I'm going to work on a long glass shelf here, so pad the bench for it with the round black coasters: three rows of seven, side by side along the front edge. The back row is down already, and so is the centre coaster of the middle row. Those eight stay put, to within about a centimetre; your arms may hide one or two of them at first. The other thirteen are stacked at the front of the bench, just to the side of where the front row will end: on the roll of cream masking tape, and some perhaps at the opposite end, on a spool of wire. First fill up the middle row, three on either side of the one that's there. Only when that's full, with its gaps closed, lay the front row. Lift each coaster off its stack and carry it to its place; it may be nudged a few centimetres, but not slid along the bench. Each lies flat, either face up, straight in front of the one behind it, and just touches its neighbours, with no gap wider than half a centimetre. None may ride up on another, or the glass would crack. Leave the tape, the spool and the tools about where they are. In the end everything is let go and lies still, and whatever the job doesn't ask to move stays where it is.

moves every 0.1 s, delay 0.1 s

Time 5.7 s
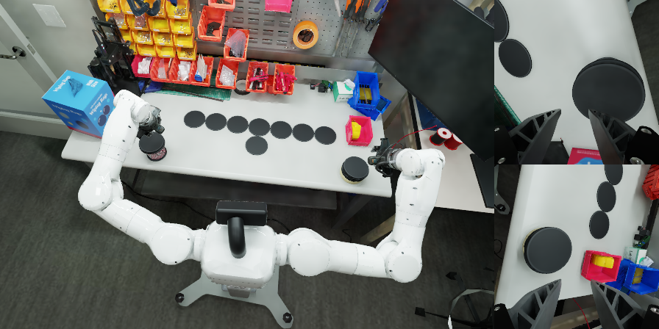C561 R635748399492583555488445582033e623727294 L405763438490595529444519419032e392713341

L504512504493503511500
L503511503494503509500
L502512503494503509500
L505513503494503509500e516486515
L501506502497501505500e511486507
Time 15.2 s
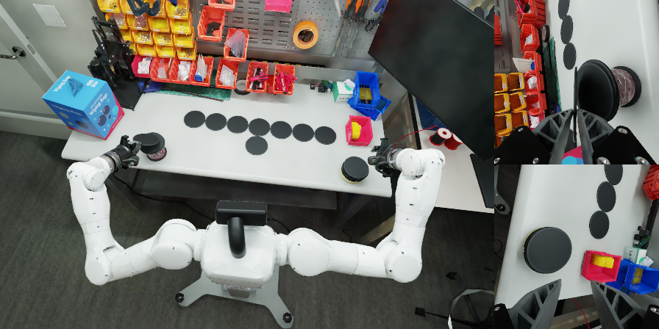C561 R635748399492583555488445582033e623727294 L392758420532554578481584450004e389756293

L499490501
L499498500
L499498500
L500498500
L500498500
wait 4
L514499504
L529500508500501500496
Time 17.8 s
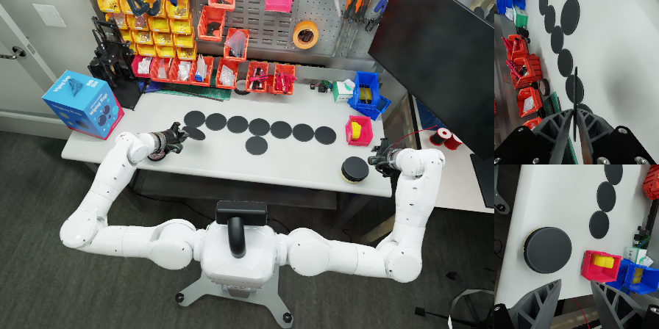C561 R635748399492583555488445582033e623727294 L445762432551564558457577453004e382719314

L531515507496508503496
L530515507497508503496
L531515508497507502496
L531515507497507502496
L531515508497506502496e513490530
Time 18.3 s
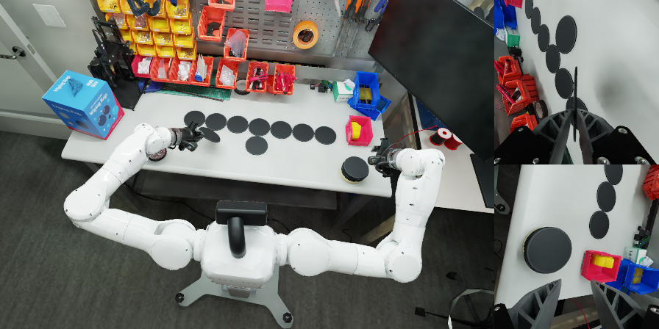C561 R635748399492583555488445582033e623727294 L463769436555569547447573456004e388705329

L532516508498505502496e514494529
L532516508498504501496
L531517507498503501496
L530519508
L530519507
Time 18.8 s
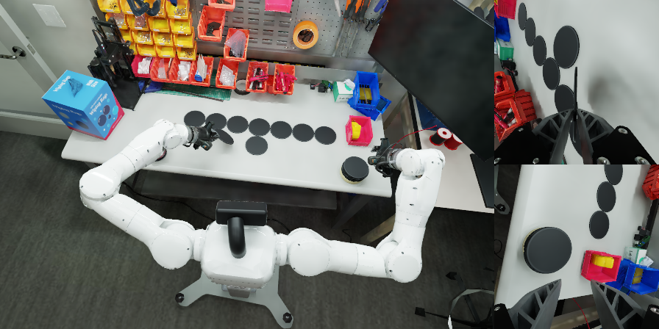C561 R635748399492583555488445582033e623727294 L477775439556570543444571457004e395701341

L526518505
L522517505
L511514502500501500514
L502511498500501500508
L495512496500500500515
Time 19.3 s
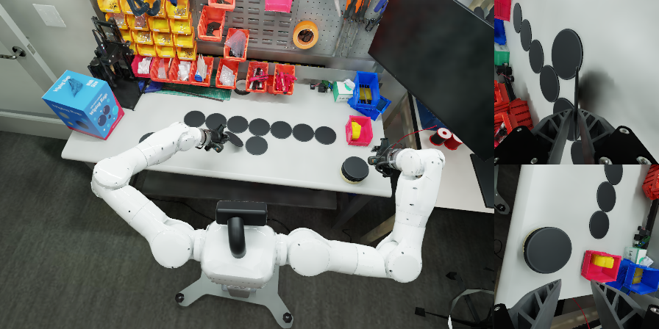C561 R635748399492583555488445582033e623727294 L486782441557570543444571458013e400702348

L493515494499500500508
L493520494499500500516
L494521495499500500511e495513499
L496516495499500501507e496510499
L497513497
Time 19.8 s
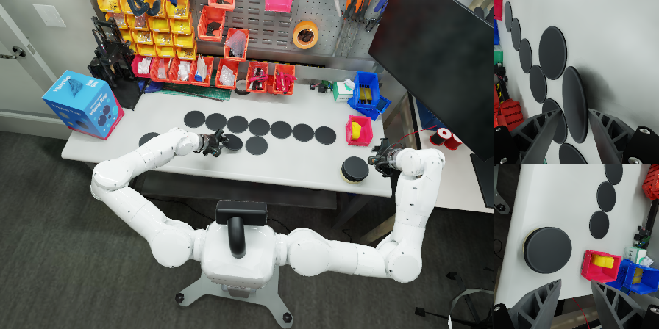C561 R635748399492583555488445582033e623727294 L483790439556571543444571457031e399705347

L499512498
L497514497
L497511498
L497509498
L496508498
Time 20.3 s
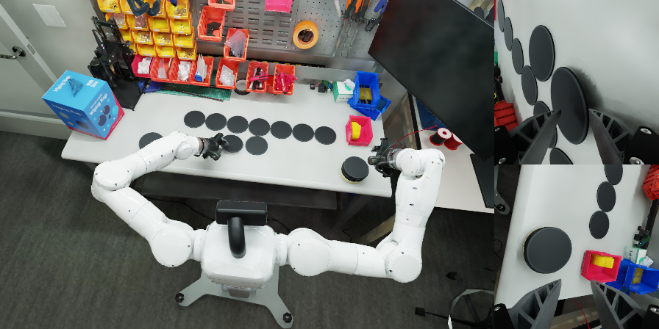C561 R635748399492583555488445582033e623727294 L482795438557571542443571458031e398707348

L496506498
L495504496497500504500
L495503495494500507500
L496501496493500508500
L497499500497500505500
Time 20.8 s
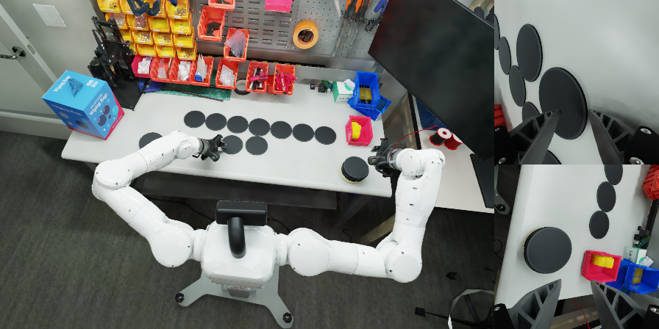C561 R635748399492583555488445582033e623727294 L480797436550578537438562452031e399706349

L499499501
hold
hold
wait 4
L500502500
L500503500
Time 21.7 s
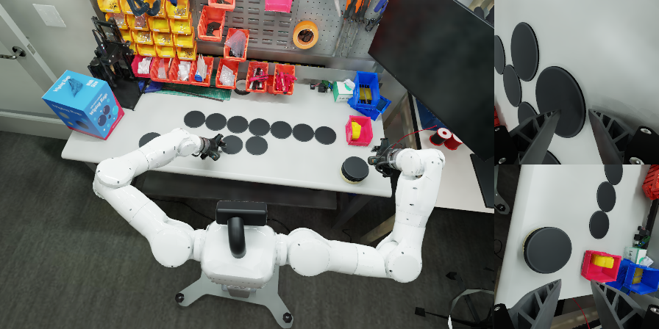C561 R635748399492583555488445582033e623727294 L479797436549578538437562453031e400705349

L500503500
L500502500
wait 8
L504498494
L508494489
L507494490
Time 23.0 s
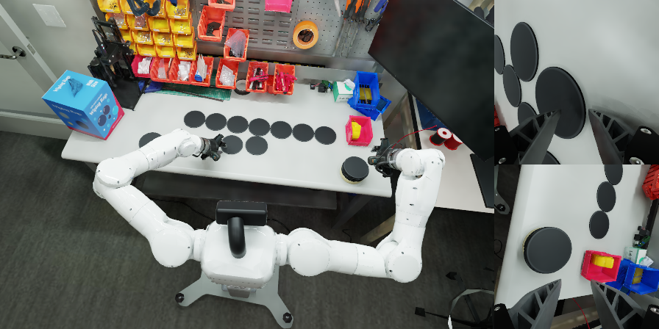C561 R635748399492583555488445582033e623727294 L481797434549579537437561452031e400705349

L504497497
L502501501
L502502502
L502501502
L502500503
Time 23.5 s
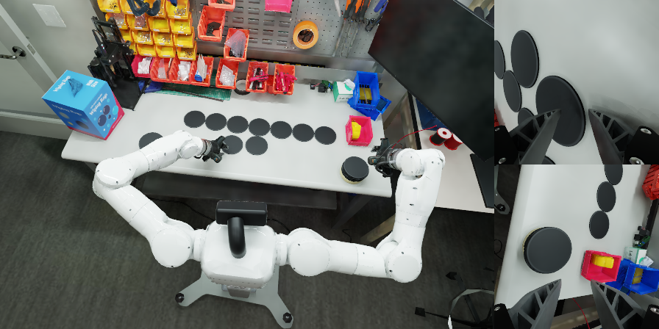C561 R635748399492583555488445582033e623727294 L482797433549579537437562452031e400704349

L503499503
L503499504
L503499504
L503499503
L503499503
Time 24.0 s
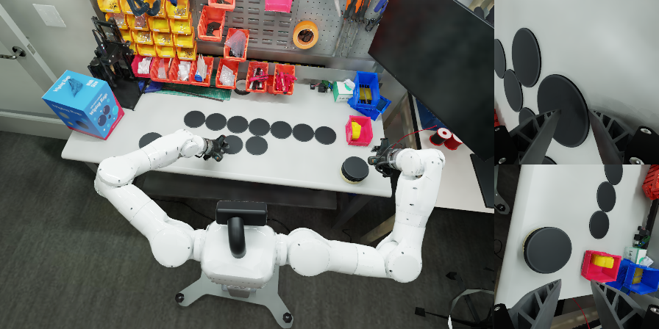C561 R635748399492583555488445582033e623727294 L483797435549579537437562452031e402704351

L504499503
L504499503
L503499503
L503499504
L503499504
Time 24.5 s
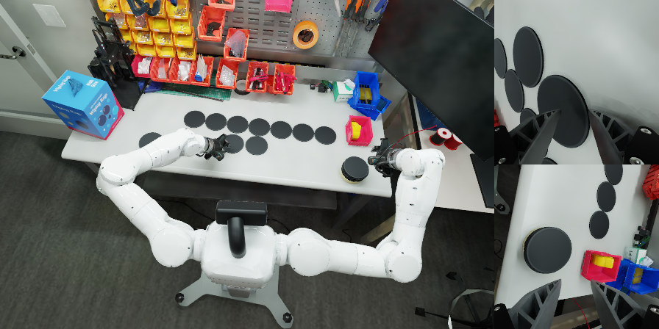C561 R635748399492583555488445582033e623727294 L484797436549579537437562452031e403704352

L504499503
L504499503
L504499503
L502499502
hold
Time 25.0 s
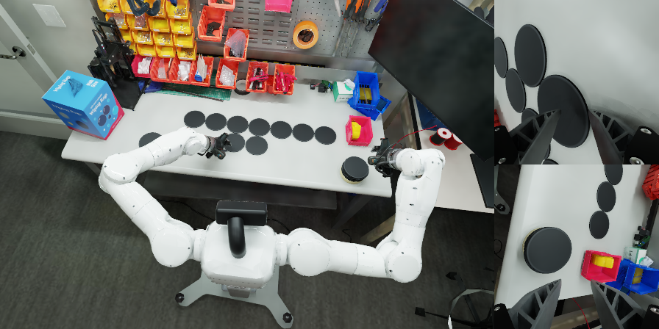C561 R635748399492583555488445582033e623727294 L485797438549579537437562452031e404704353

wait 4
L499494497
L496490495
L493481497
L491475499
L477468503500499502500
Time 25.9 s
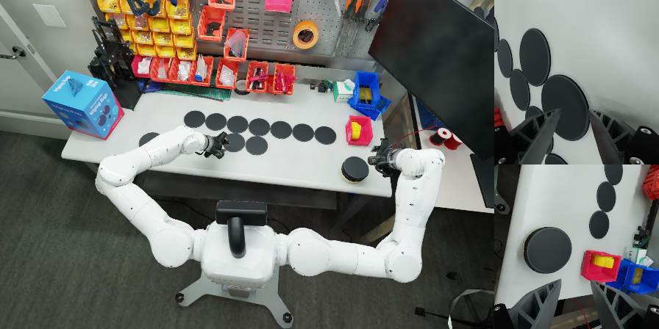C561 R635748399492583555488445582033e623727294 L482790436549579536437561452031e402702349

L465465504499499504500
L460470507498497507500
L462478507498495509500
L467483505498495510500e499494495
L467485505497495511500e503493499
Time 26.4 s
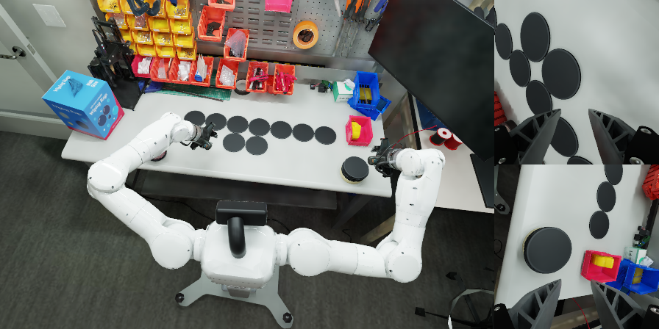C561 R635748399492583555488445582033e623727294 L465780438536586535432550446031e400697345

L467485506496494512500
L465485506496494514500
L465487505496494515500
L464489505495493516482
L464490504495493516482
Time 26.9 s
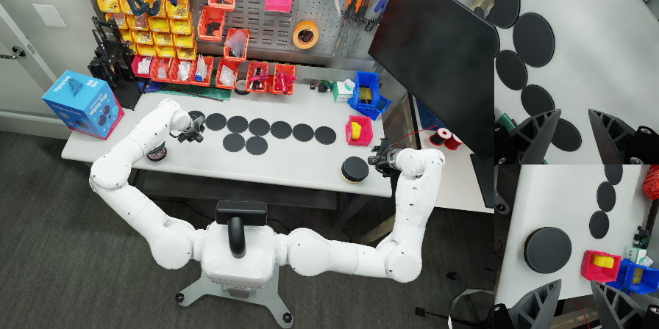C561 R635748399492583555488445582033e623727294 L448774440510595530428528436025e405692347

L464491504495493516489
L463493504495493515500
L463495505496494514500e514498512
L462497504496494513500
L464500503496495511500
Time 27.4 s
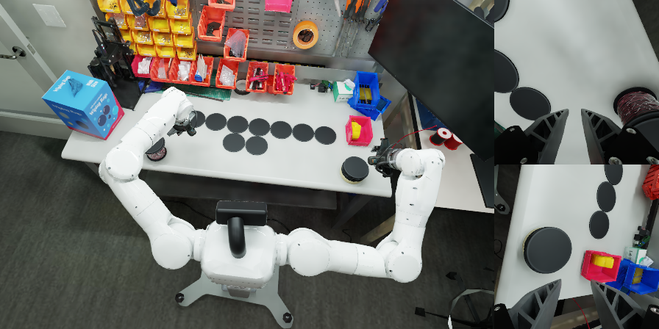C561 R635748399492583555488445582033e623727294 L428771443480595522432502426014e414688353

L465501503497496509500
L468502502497497508500
L476501501498497506500
L482503501499498503500
L485504501e505496501
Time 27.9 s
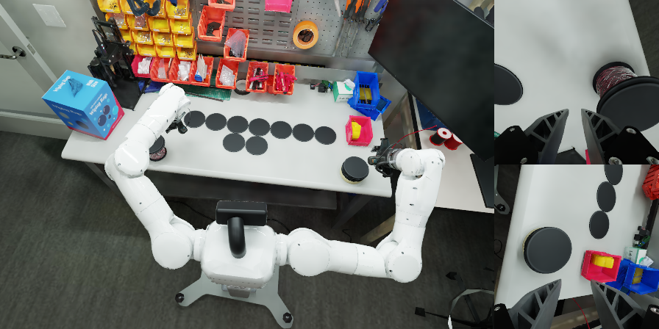C561 R635748399492583555488445582033e623727294 L416772444470594518436494424014e417689355

L486505501499499501500e506495501
L486502501
L490502501
L492503500
L494502500
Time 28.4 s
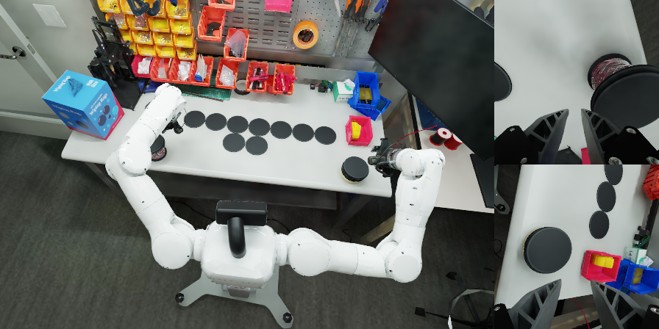C561 R635748399492583555488445582033e623727294 L411773445468593517436492423014e418688356

L495503500
L496505500e504497500
L496506499e504497500
L496502499
hold
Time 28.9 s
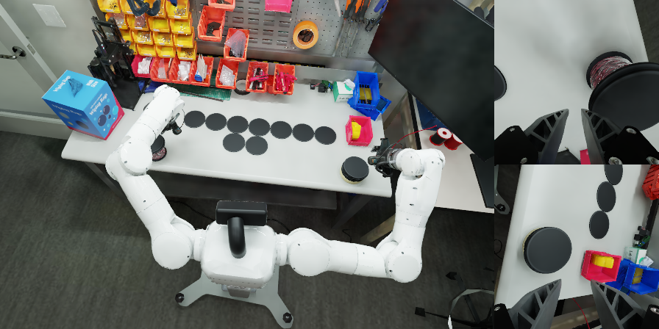C561 R635748399492583555488445582033e623727294 L410775445468593517436492423014e418688356

hold
hold
L499502500
L499505499
L499505499
L499504498
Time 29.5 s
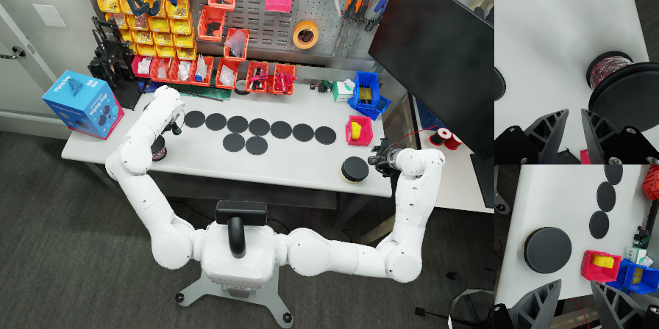C561 R635748399492583555488445582033e623727294 L410776445468593517436492424014e418688356

L498501499
hold
hold
L499501500
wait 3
L500501500500500501540
L500501500500500501540
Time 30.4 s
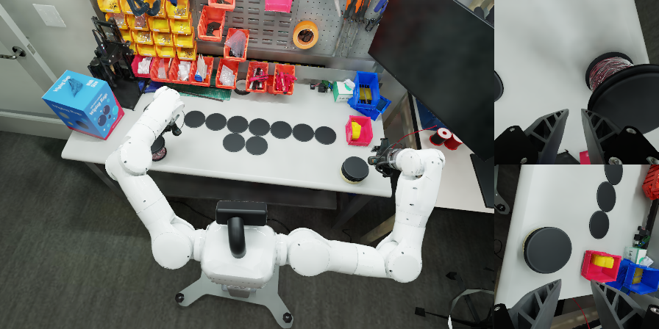C561 R635748399492583555488445582033e623727294 L409777445468593517436492423026e418689356

L501501500500500500540
L500501499500500500530
L500500499500500500518
L500500500500500500507
hold
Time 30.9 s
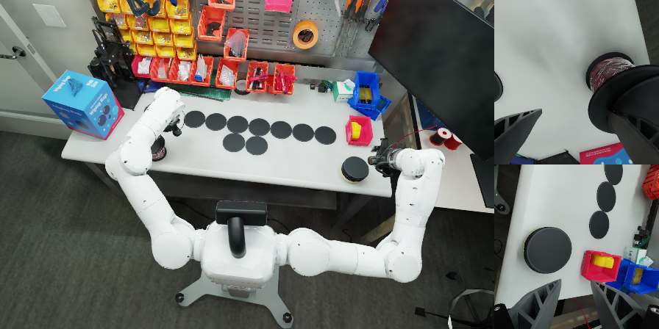C561 R635748399492583555488445582033e623727294 L410777445468593517436492423075e418688356

hold
hold
L500493500500500500490
L500487500500500500490
L498479498503502498460
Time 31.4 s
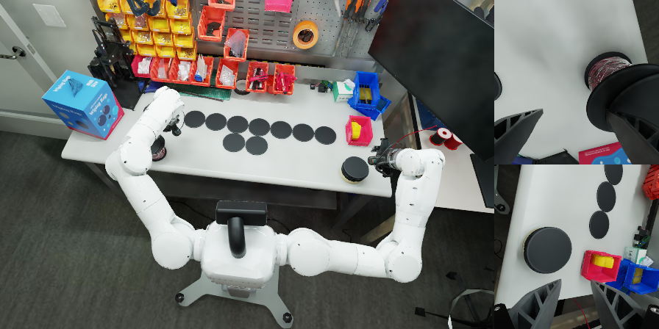C561 R635748399492583555488445582033e623727294 L409775444468593517437492423067e415688353

L496475495506503495465
L491483487510501491478
L490492482512499487495
L489498476513498485500
L488497476514498485500
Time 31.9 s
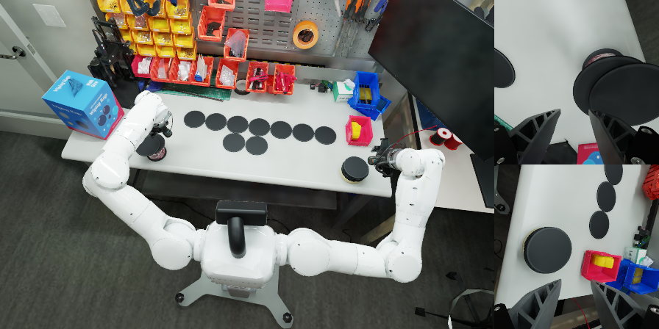C561 R635748399492583555488445582033e623727294 L403768437486593534437518424032e398693334

L489497475513498485500
L490496476514498484500
L490495477515498484500
L492496477515498483500
L496493480515498482500
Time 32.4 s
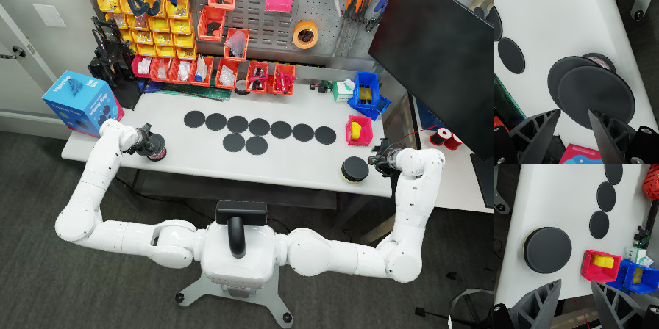C561 R635748399492583555488445582033e623727294 L395769424503586550447544427032e384720311

L495489482518498481500
L488488481518497482500e522563470
L484493477515497484500e518535463
L483505477513497486500
L486514480513496486500
